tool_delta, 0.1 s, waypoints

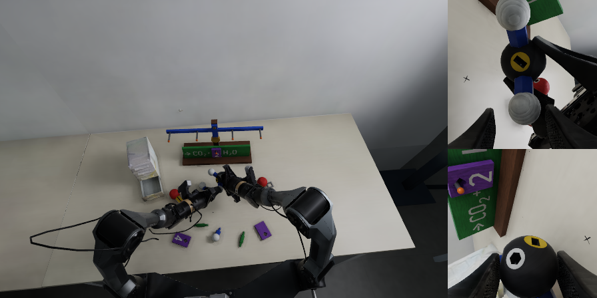R -31 897 454, -54 60 59, 26 79 -56, 49. L -62 887 393, 65 46 61, 53 -84 7, 43. Camera 983, -2 83 56, 100 3 0

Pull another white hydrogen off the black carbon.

R500500500500500500456 L500505511498501502501
